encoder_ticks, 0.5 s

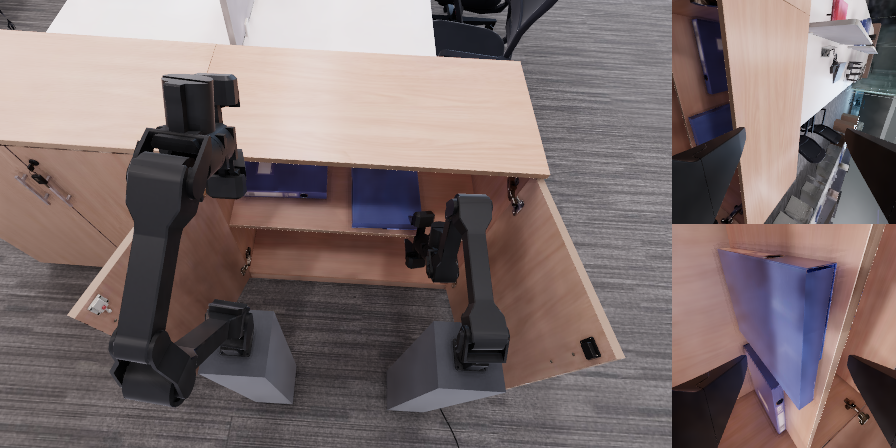R joints 3 169 54 82 -16 92, 421 -179 76, 79 32 -53, -56 1 -83, 80. L joints -6 59 85 -59 -2 -94, 276 230 659, 84 -4 -55, 55 2 84, 79. Camera -169 47 1152, 48 1 -88, 6 -100 2
2082,3976,2663,2980,1868,3097,80,1981,2715,3013,1372,2020,976,79

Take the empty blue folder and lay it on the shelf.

done
